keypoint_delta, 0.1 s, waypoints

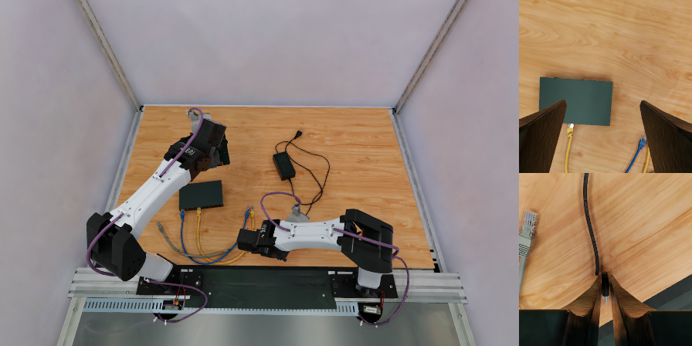R 71 940 267, 29 87 40, 79 2 -61, 8. L -164 760 503, -13 70 70, 98 -1 19, 77. Camera 963, 0 86 51, 100 0 0

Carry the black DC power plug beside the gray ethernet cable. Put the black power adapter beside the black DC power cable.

R503500499510500495498499505 L474515490506523469512517486
